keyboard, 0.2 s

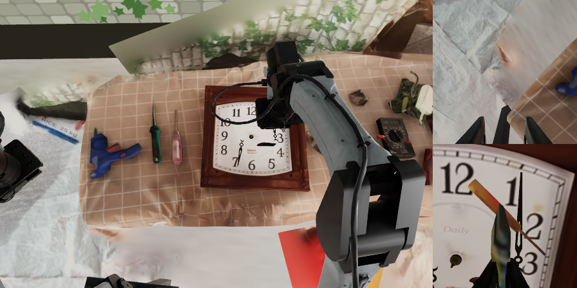R 141 629 327, -1 98 17, 100 0 6, 9. L -384 533 150, -25 96 10, 65 9 76, 31. Camera 702, 0 92 39, 100 0 0

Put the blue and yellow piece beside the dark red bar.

R> d24 r5 w12 e5 x9
